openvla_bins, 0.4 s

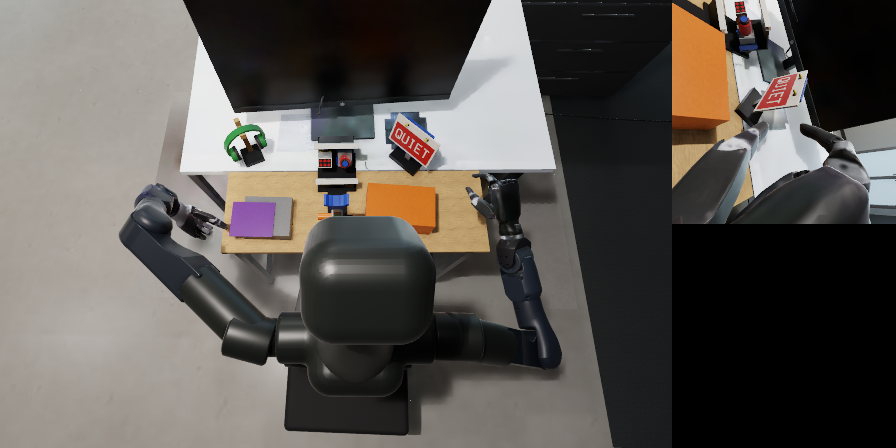R 359 -110 968, -57 -57 59, 20 -79 -57, 31, tips 16 92 171, 17 139 186, 0 92 117, -19 97 119, -36 103 117. L -348 8 1146, 96 26 14, -21 26 94, 23, tips -3 97 162, -2 140 175, 10 97 113, 24 100 112, 41 104 109. Camera 1138, -1 -31 -95

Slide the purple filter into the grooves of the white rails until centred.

128 128 128 128 128 128 79 128 128 128 128 128 128 128 128 128 128 128 128 128 128 128 144 132 131 126 127 126 74 128 128 128 128 128 128 128 128 128 128 128 128 128 128 128
